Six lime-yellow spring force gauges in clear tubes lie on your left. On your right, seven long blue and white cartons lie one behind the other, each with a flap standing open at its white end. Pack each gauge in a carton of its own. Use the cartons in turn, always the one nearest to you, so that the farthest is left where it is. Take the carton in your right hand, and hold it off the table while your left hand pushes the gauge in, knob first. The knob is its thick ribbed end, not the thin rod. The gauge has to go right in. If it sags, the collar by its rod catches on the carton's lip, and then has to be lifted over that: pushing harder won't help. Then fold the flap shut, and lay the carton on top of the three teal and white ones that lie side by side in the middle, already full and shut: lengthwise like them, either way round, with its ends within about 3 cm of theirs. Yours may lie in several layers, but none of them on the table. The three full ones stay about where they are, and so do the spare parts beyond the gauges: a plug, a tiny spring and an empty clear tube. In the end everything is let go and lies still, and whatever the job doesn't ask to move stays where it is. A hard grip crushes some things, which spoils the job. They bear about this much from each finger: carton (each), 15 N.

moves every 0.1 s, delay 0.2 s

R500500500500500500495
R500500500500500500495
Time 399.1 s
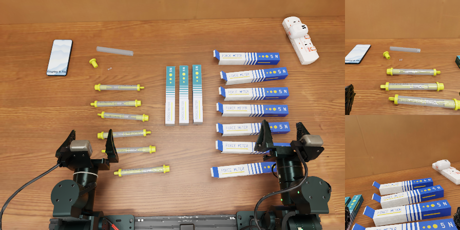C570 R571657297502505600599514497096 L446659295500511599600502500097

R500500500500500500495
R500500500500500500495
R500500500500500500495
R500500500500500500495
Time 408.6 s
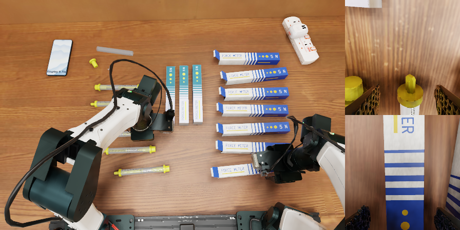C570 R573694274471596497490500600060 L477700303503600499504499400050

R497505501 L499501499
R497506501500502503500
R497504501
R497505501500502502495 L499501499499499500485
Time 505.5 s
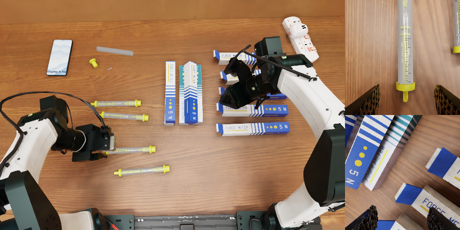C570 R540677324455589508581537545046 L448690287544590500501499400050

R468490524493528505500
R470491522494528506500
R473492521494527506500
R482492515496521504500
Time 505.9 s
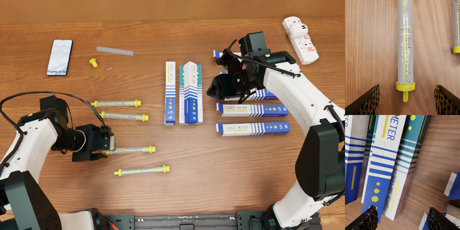C570 R529677330452586514587546518046 L448690287544590500501499400050

R485497511496517503500
R486499511498514502500
R488501507499510501500
R490505503499507499500
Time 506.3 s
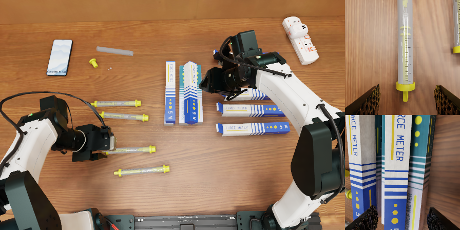C570 R525677333450584519586551503046 L448690287544590500501499400050

R492507500499504498500
R492509499499503498500
R492510499499502498500
R492509499500501497500
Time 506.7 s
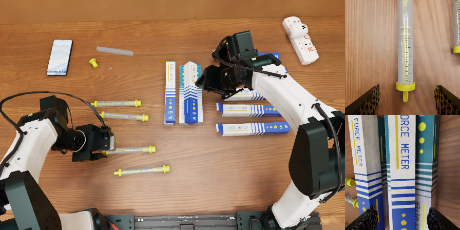C570 R523678334449584521585552498046 L448690287544590500501499400050

R492509500500501497500
R493507500500501497500
R495505499500501497500
R496503499
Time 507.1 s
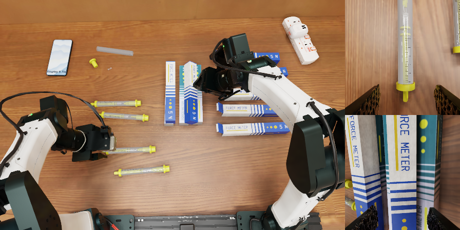C570 R522681334449584520585552498046 L448690287544590500501499400050

R496501500
R496501500
R496501500
R497500501
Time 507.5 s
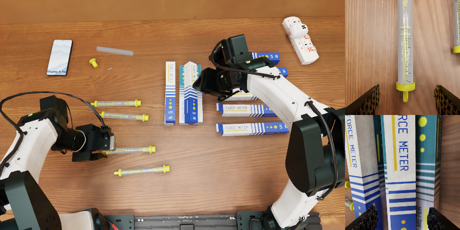C570 R521681334450584520586551497046 L448690287544590500501499400050

hold
hold
hold
hold
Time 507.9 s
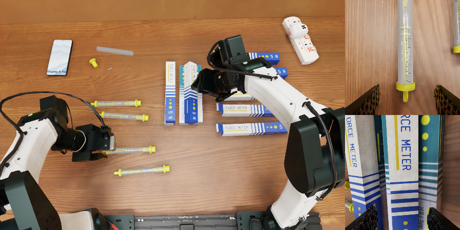C570 R521681334451585520586550497046 L448690287544590500501499400050

R499498501
hold
R497501501
R496504501501500501500
R497504501
R498506499499500501500
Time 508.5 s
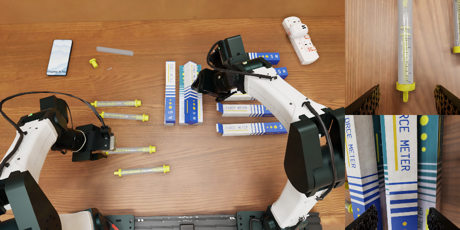C570 R520682335451585521586550498046 L448690287544590500501499400050

R498509496
R498509496
R498509496499500501500
R498510496
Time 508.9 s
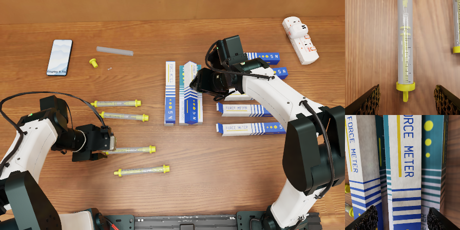C570 R519683335451584522586551498046 L448690287544590500501499400050

R497512495498500502500
R497513495497500502500
R497510494497499501500
R497510494497499502500
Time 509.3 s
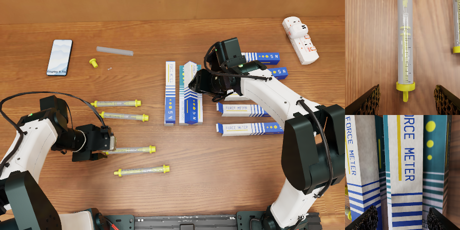C570 R518685336450584523586552498046 L448690287544590500501499400050

R495509495498499502500
R496508495498499502500
R496509493498499502500
R495509494498499503500
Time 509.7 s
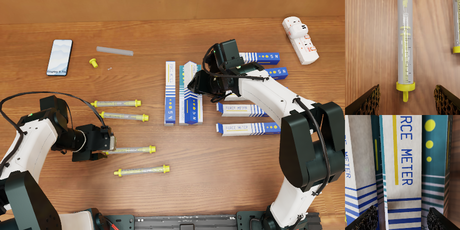C570 R517687336450584523586552498046 L448690287544590500501499400050

R496508493497499503500
R496509493497499503500
R495510493498499503500
R496508494498499502500
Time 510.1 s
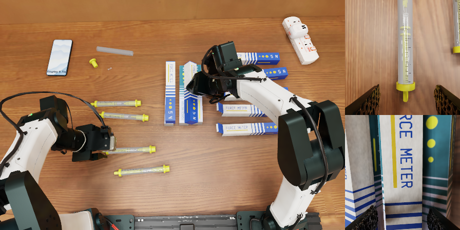C570 R517688336449583523585553498046 L448690287544590500501499400050

R497507493497499502495
R498504494497499502495
R498503494497499502495
R498502494498499502495
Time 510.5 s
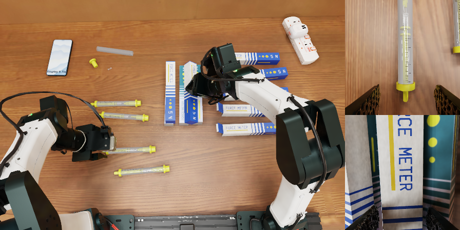C570 R516690336449583523585553498042 L448690287544590500501499400050

R498502494498499502495
R499502495
R499501496
R500501497
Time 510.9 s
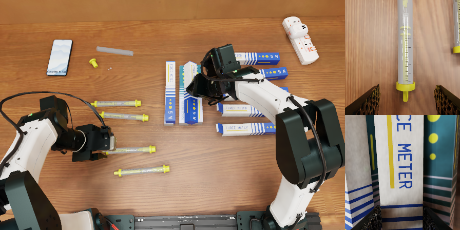C570 R516690335448582522584554498037 L448690287544590500501499400050

R500501498
R501501499499500500495
R501501499500500500495
hold
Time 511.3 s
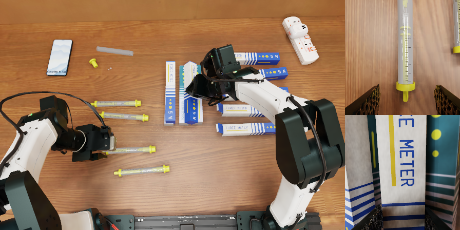C570 R515690335447582521584555498035 L448690287544590500501499400050

hold
hold
hold
hold
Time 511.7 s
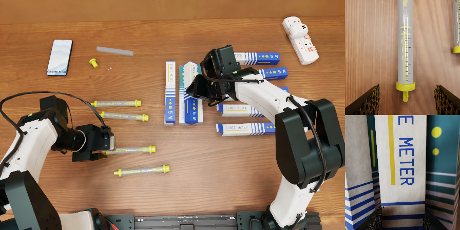C570 R515691334446582521583555498033 L448690287544590500501499400050

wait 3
R501499500500500499495
R501499500500500499495
R501499501500500499495
R501499501500500499508
hold
R500490503503500500500
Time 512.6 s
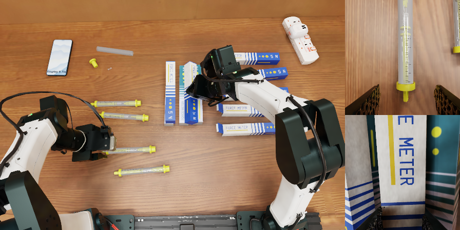C570 R515691334446582521583555498032 L448690287544590500501499400050

R499481505505500501500
R498469506508500502500
R498457507510500504500
R497460508510500500500
R496469506507500495500
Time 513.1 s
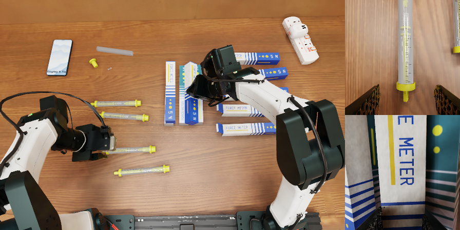C570 R516688334447582522584555498032 L448690287544590500501499400050

R493479507505500488500
R488478512506499483500
R485478516507499480500
R486486517506500478500
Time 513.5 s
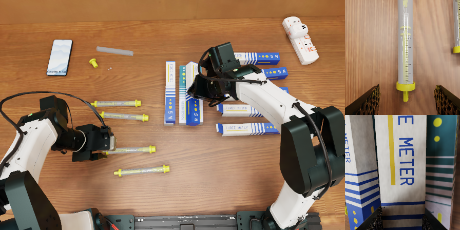C570 R515684331456588520589545498032 L448690287544590500501499400050

R489494515504502476500
R491496515504503475500
R493495516504504477500
R494496517505504478500
